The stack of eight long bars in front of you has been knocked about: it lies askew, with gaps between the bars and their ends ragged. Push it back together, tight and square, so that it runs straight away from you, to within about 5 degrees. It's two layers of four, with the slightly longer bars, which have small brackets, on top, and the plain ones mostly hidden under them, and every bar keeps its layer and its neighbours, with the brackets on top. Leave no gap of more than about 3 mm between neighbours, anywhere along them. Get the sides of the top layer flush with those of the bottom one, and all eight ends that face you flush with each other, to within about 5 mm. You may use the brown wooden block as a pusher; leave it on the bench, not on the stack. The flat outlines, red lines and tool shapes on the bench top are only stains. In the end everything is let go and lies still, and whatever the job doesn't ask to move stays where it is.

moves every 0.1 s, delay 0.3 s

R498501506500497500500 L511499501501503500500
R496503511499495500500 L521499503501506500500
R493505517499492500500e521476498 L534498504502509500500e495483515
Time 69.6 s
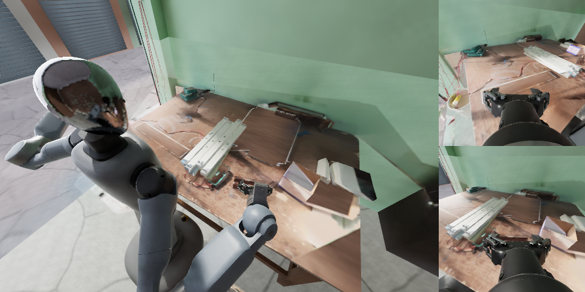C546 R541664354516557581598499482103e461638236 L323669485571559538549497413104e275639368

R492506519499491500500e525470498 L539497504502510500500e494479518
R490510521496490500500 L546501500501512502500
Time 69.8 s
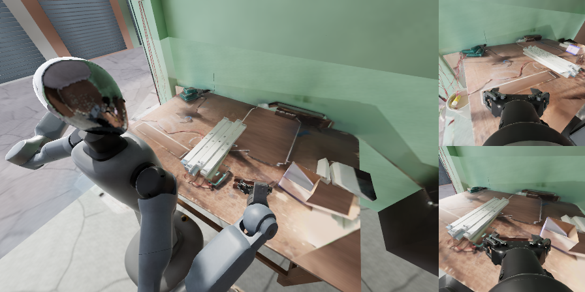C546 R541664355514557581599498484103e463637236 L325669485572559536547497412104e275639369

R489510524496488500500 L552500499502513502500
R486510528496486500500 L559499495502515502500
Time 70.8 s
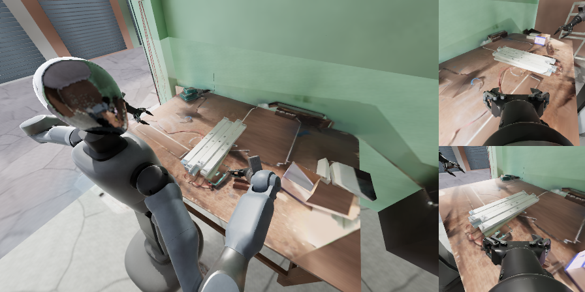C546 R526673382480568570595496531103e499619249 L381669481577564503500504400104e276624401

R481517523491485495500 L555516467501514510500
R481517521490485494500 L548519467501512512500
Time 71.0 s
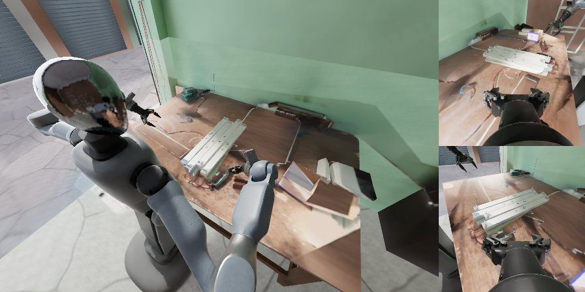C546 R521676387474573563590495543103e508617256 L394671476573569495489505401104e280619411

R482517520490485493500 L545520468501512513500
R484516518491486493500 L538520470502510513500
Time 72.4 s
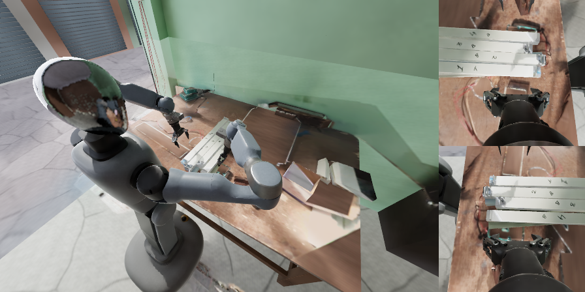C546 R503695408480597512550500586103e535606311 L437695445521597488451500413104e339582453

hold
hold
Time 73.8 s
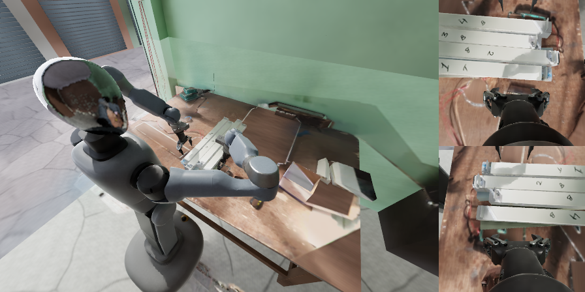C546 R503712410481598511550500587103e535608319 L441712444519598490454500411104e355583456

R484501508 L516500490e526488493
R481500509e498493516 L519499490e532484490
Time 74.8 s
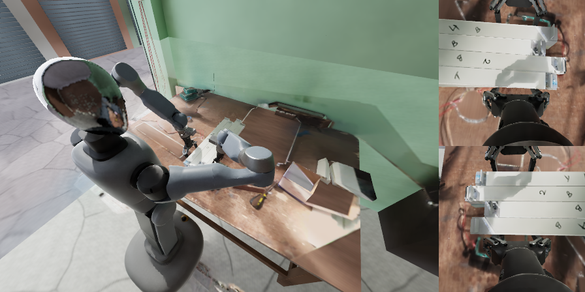C546 R494717416483598510552500586103e534606330 L451717439517598491454500411104e376576451

R485497510e496491515 L504496509499503497500e500495497
R486497509501500501500e495486515 L504496506e502495497
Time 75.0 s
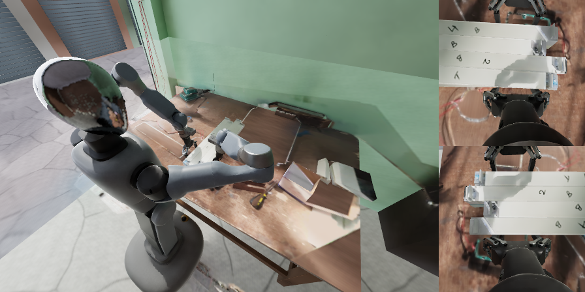C546 R492717417483598511553500585104e534604332 L450717440516598491452500412104e376575451

R493497504 L504496503
R497497501 L504496501
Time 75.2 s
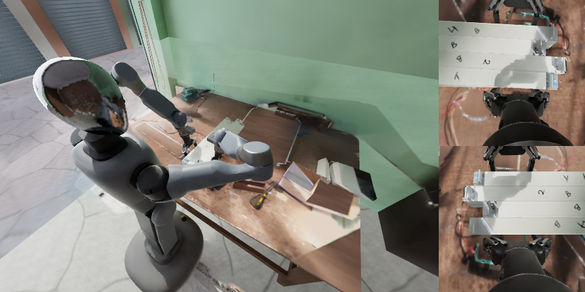C546 R491717418484598511555500584104e533603334 L449717443517598490450500413104e376575451

R504497496 L498496504
R511497492e498483495 L491497507
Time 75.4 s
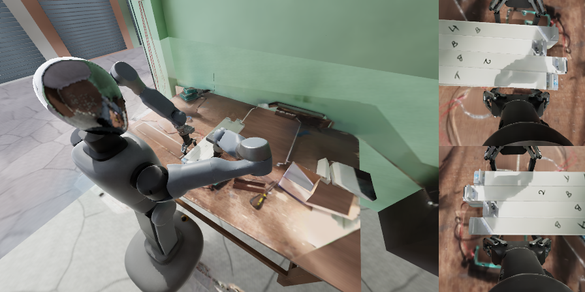C546 R490717419484598511555500583104e533601336 L448717444517598490450500414104e376574450

R509499493e497484498 L491499505
R505500497 L496500500
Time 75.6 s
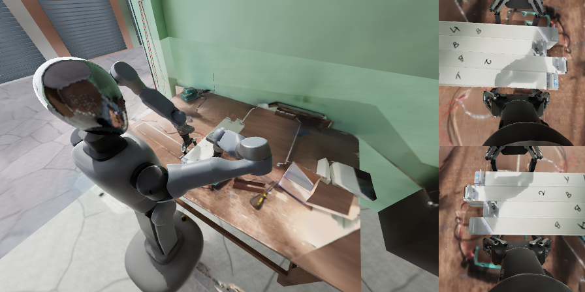C546 R489716419483598512555499584103e533600336 L448716445518598490449500414104e375574450

L501499498
hold
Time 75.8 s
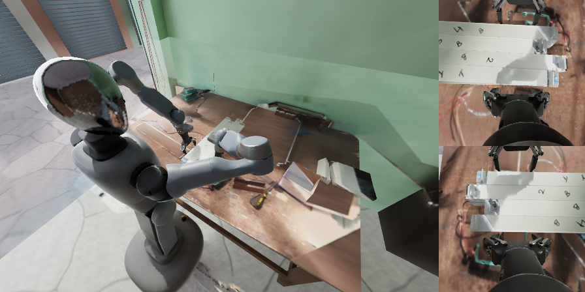C546 R491716418482598512554500584103e532598335 L447716447519598490449501414104e373573450

hold
R502490497 L500498503
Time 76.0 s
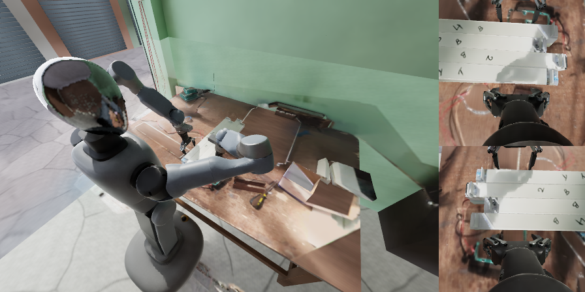C546 R492716418482598512554499584103e532596335 L446716447519598490449501414104e373573450

R504481495 L498496506
R510468491500498499494 L496494514500501500500
R515461487500497499494e494469479 L494492519
R520464484500497499488e493469475 L493490525
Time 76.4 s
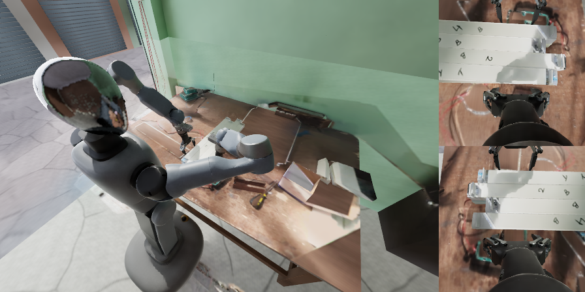C546 R492714417482598512554500584103e532595334 L446715447519598489449500414104e372573450

R525471480500496499491 L493489526501500500500
R537479468499494499476 L493490525
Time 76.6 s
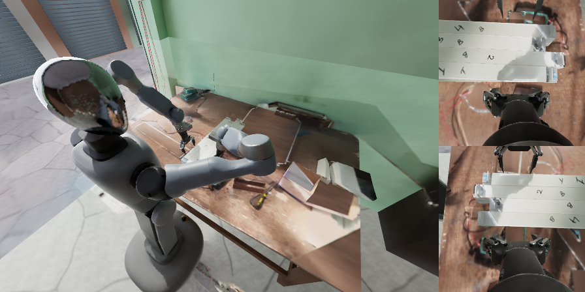C546 R494707415482598511553500585101e532591330 L445714449519598488448500415104e371572450

R548481459499492498480 L494490523501501500500
R554487455500492498469 L495493517
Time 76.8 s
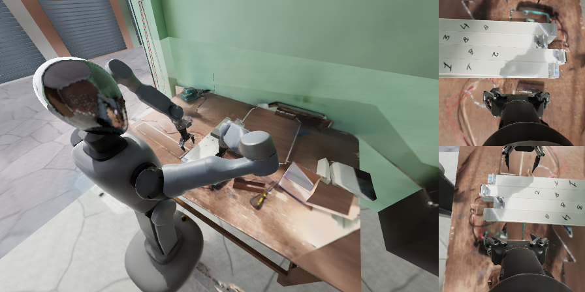C546 R499700411483598511550500587094e530585324 L443712454518598489448500415104e369571450

R555490455500492498478 L497495513
R554495454499493498475 L498498506
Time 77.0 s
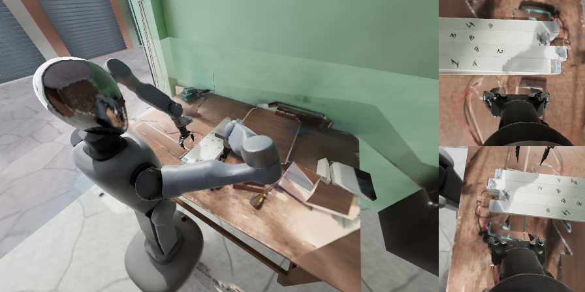C546 R506696404483598508544500590081e530584316 L442710458518598489447500415104e368570449

R554498456500493498485 L500499503
R552500457500493498482
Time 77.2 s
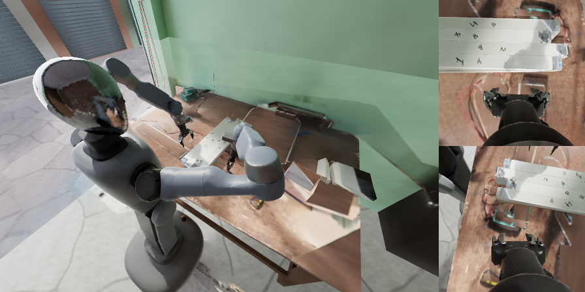C546 R517693394484598507538500593063e529586305 L441709461518598489447501415104e367570449

R551500458500493498488 Le496503502
R539499469500495499489 Le496503502
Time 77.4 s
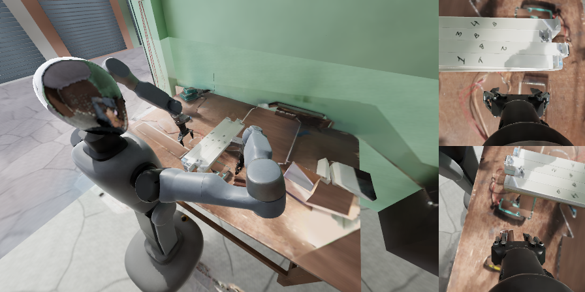C546 R528693385485599505532500595049e528589296 L441708462518598489447501415104e367570449

R529499478500498499494
R515499489e498499496
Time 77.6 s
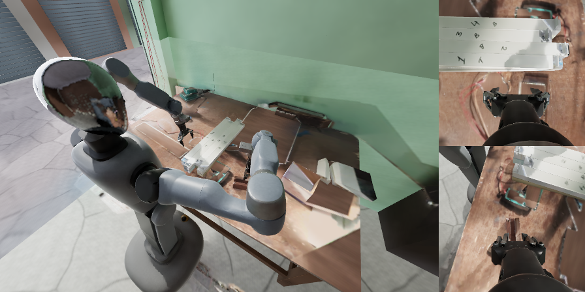C546 R538693376486599504525500597039e527593289 L441708462518598489447501415104e367570449

R505500496e499495500
hold
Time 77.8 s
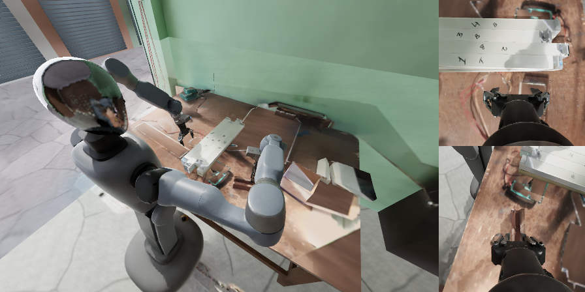C546 R545693370487599503522500598032e527597285 L441708462519598489447501416104e366570450

hold
hold
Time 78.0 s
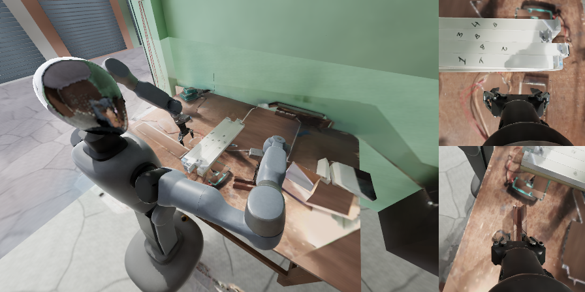C546 R548693368487599503522500598031e526597284 L441708462518598489447501415104e366570450

hold
R496504503500499501500
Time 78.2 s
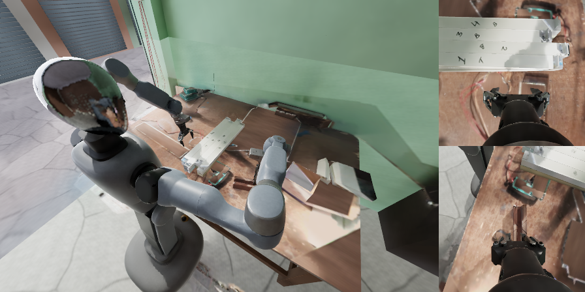C546 R548692368487599503522500598030e526596284 L441708462518598489447501415104e366570450

R491508506
R489514506499499500500
R486518506499498500500e503487515
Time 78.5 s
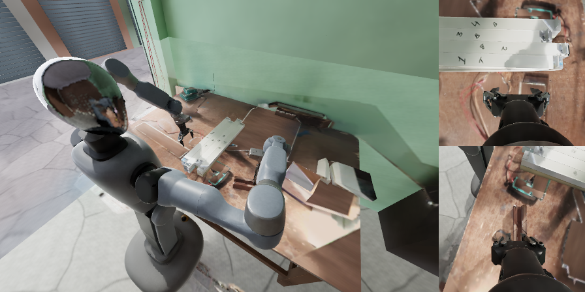C546 R548693368487599504522499598030e526596285 L441708462518598489447501415104e366570450

R490519503e502489514
R496519498
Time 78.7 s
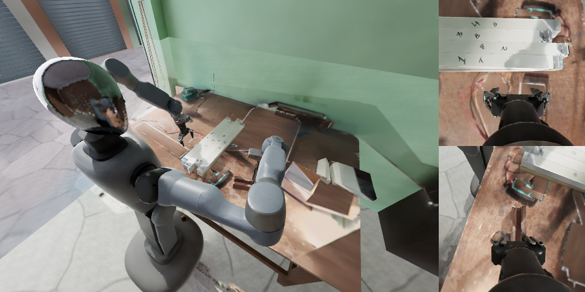C546 R546694370487599504521499598030e526594286 L441708462518598489447501415104e366570450

R499520497
R500521498
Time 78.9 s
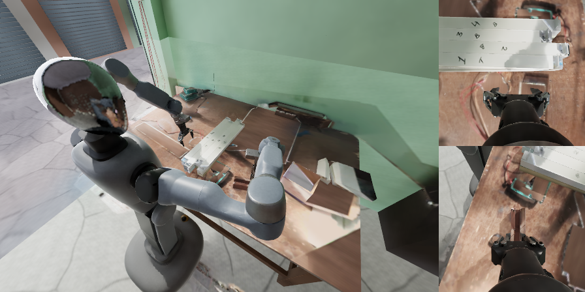C546 R544698372487599504520499598030e527592289 L441708462518598489447501415104e366570450

R501517498
R501512498
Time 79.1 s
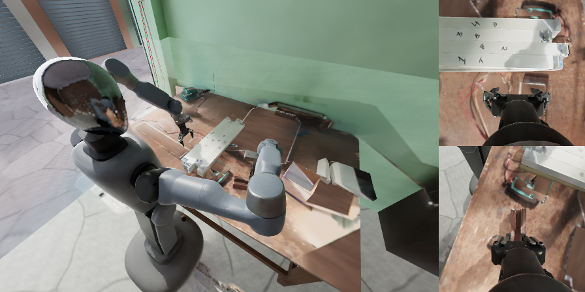C546 R543702372487599503520499598030e527592291 L441708462518598489447501415104e366570450

R501506499499500500469
R501502499499500500469
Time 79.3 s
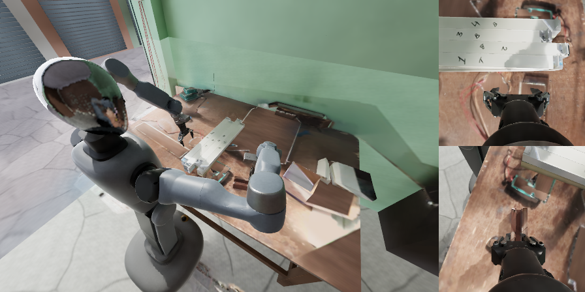C546 R543705372486599503520500598030e528592292 L441708462518598489447501415104e366570450

R502500500500500500480
R501500500500500500485
